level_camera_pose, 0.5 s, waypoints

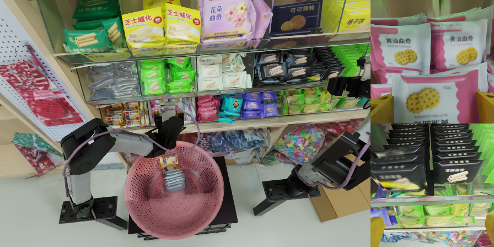R 551 544 519, -7 55 83, 100 1 8, 94. L -85 726 532, -5 23 97, 100 1 5, 69. Camera 846, -2 84 54, 100 2 0
R638636380493555583600501508094 L479682383495523597600501505069

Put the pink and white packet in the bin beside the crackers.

L480682384496523597600501504066
